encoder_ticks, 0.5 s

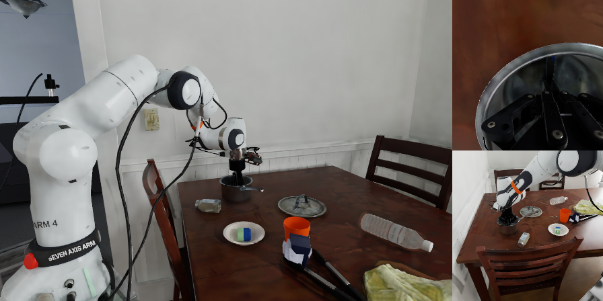R joints 3 53 10 -80 -11 134 -127, 716 130 24, 2 -4 -100, -58 -81 2, 6. Camera -110 -617 494, 69 69 -23, 70 -71 -3
2083,2656,2162,1137,1921,3576,600,6

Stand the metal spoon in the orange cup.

2077,2653,2164,1124,1920,3599,592,0
